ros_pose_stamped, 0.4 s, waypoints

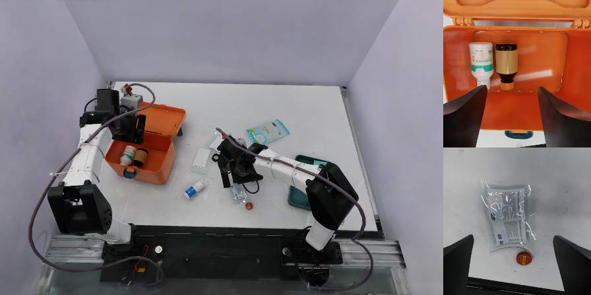R 239 -64 61, 32 7 -95, 25 -97 1, 86. L 347 318 178, 52 -10 -85, -19 -98 0, 56. Camera -165 0 978, 51 1 -86, 2 -100 0
right_pose: {position: {x: 0.2388, y: -0.0645, z: 0.0611}, orientation: {x: -0.978, y: -0.125, z: -0.163, w: 0.015}}
right_gripper: {position: 0.0857}
left_pose: {position: {x: 0.3467, y: 0.3184, z: 0.1782}, orientation: {x: 0.957, y: -0.094, z: 0.274, w: 0.026}}
left_gripper: {position: 0.0559}

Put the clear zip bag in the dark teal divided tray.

right_pose: {position: {x: 0.2385, y: -0.0617, z: 0.0417}, orientation: {x: -0.977, y: -0.133, z: -0.165, w: 0.018}}
right_gripper: {position: 0.0862}
left_pose: {position: {x: 0.3466, y: 0.3186, z: 0.1781}, orientation: {x: 0.957, y: -0.093, z: 0.274, w: 0.025}}
left_gripper: {position: 0.0558}
